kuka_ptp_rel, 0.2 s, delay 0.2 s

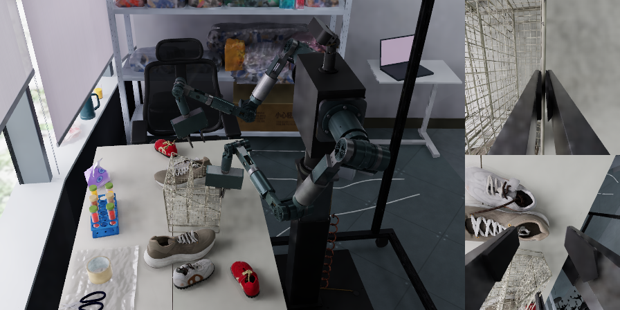R joints -60 90 97 -85 -12 129 63, 465 -360 194, -26 -7 -96, -93 -25 27, 52. L joints -108 -108 157 -79 -11 87 28, 378 -67 113, 8 -25 -96, -99 13 -12, 4. Camera 500 1497 1386, -9 -82 -56, -99 11 0

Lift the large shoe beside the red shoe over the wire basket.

R: PTP_REL {A1 -0.19, A2 1.09, A3 1.92, A4 5.16, A5 -0.72, A6 -1.72, A7 3.41}
R: GRIP(58.1)
L: PTP_REL {A1 -0.04, A2 0.02, A3 0.07, A4 -0.02, A5 -0.02, A6 -0.03, A7 0.18}
L: GRIP(0.0)
